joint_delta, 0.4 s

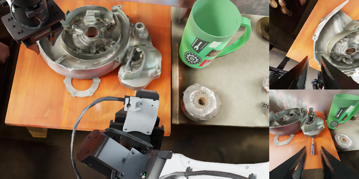R joints 62 77 17 0 55 53, 225 -76 50, 86 -12 -50, -13 -99 2, 38. L joints -12 117 96 -73 4 -47, 360 120 81, -9 -4 -99, 57 -82 -2, 33. Camera -5 3 697, 39 -11 -91, -4 -99 10

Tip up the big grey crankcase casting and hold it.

R500500500500500500499 L503511431589496520494
